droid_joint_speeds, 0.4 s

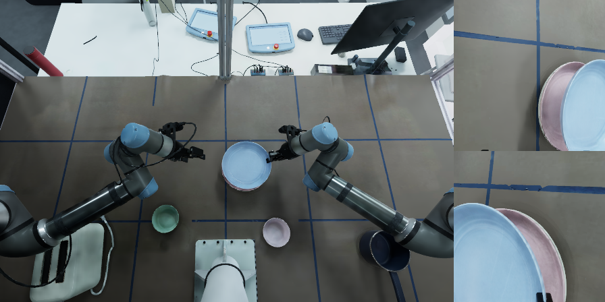R joints 44 -68 86 -40 135 68, 466 -202 96, -8 50 -86, 13 -85 -51, 4. L joints -41 -117 -98 -129 -129 -78, 451 123 179, -1 -52 -86, -1 -86 52, 88. Camera 192 -5 1068, 31 0 -95, -1 -100 0

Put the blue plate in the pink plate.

[-0.02, 0.02, -0.08, 0.07, -0.02, 0.01, 1.00, 0.00, 0.00, 0.00, 0.00, 0.00, 0.00, 0.00]
